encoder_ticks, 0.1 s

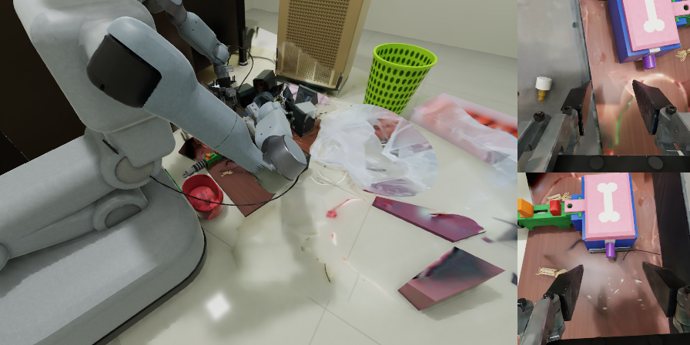R joints -23 63 -41 80 7 -26 -47, 409 58 132, -2 55 -83, 100 6 2, 61. L joints -20 -57 122 -48 -64 -25 53, 486 283 135, -15 -43 -89, -99 12 11, 41. Camera -97 -660 893, 43 53 -74, 77 -63 0
1785,2761,1581,2959,2122,1754,1508,61,1818,1395,3439,1499,1319,1764,2646,41

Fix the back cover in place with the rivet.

1788,2756,1584,2965,2124,1758,1505,60,1808,1361,3446,1542,1348,1755,2649,42
